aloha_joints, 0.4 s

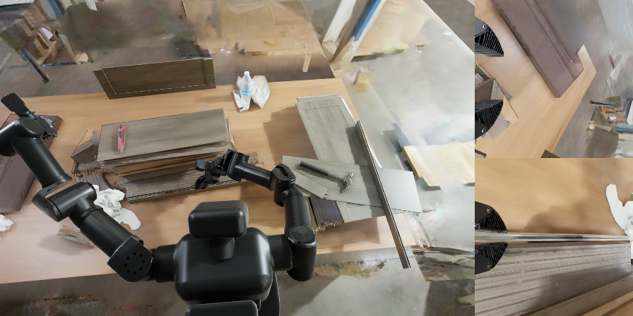R joints 115 -169 -96 -63 -31 22 44, 479 142 58, -6 66 -75, 100 9 0, 12. L joints -103 50 -31 -34 56 73 33, 583 729 485, 54 54 -64, 71 -70 0, 55. Camera -175 -42 1289, 55 -3 -83, -8 -100 -2
[-1.797, 0.876, -0.541, -0.586, 0.969, 1.270, 0.569, 0.52, 2.010, -2.951, -1.671, -1.096, -0.542, 0.390, 0.772, 0.11]

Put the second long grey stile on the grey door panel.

[-1.797, 0.876, -0.541, -0.586, 0.969, 1.270, 0.569, 0.52, 2.028, -2.901, -1.668, -1.210, -0.554, 0.433, 0.729, 0.00]
